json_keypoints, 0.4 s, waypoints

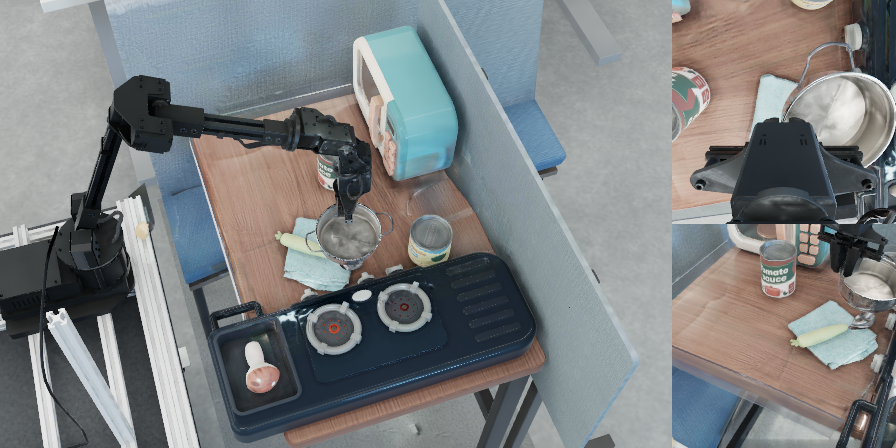R 377 -56 109, -1 0 -100, -20 -98 1, 8. Camera 143 -790 1281, 15 51 -85, 95 -30 -1
{"arm": {"points": [378.6, -55.7, 228.9, 379.6, -42.4, 108.9, 374.0, -69.7, 109.0]}}

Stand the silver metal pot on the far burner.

{"arm": {"points": [426.9, -166.0, 233.8, 428.9, -155.8, 113.9, 422.6, -174.8, 113.8]}}
